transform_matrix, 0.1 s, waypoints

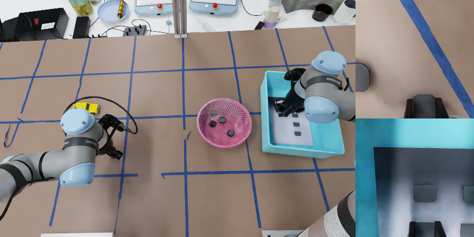R 539 -409 19, 0 0 -100, -10 -99 0, 23. L 393 275 15, 0 0 -100, -51 -86 0, 25. Camera 167 -10 806, 42 4 -91, -2 -100 -5
right matrix: 0.995 -0.101 0.000 0.539 -0.101 -0.995 -0.005 -0.409 0.000 0.005 -1.000 0.019; gripper: 0.023
left matrix: 0.860 -0.510 0.001 0.393 -0.510 -0.860 0.000 0.275 0.001 0.000 -1.000 0.015; gripper: 0.025

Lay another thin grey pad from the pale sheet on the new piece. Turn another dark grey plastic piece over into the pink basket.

right matrix: 0.995 -0.098 -0.004 0.538 -0.098 -0.995 -0.002 -0.408 -0.004 0.002 -1.000 0.036; gripper: 0.017
left matrix: 0.859 -0.512 -0.005 0.392 -0.512 -0.859 -0.001 0.273 -0.004 0.003 -1.000 0.031; gripper: 0.000
